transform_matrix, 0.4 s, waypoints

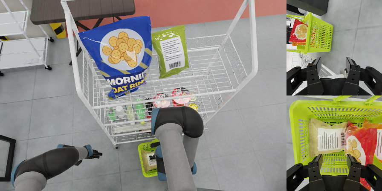R 292 -136 268, 0 0 -100, 9 -100 0, 50. L 374 301 200, -20 -82 -53, -15 56 -81, 50. Camera 152 1 1651, 42 -7 -91, -15 -99 1
right matrix: 0.996 0.085 0.001 0.292 0.085 -0.996 0.002 -0.136 0.001 -0.002 -1.000 0.268; gripper: 0.050
left matrix: -0.969 -0.151 -0.196 0.374 0.080 0.560 -0.825 0.301 0.234 -0.815 -0.530 0.200; gripper: 0.050

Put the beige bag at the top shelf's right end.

right matrix: 0.997 0.075 -0.008 0.296 0.075 -0.997 0.001 -0.087 -0.008 -0.002 -1.000 0.223
left matrix: -0.969 -0.152 -0.196 0.374 0.079 0.561 -0.824 0.301 0.235 -0.814 -0.531 0.200
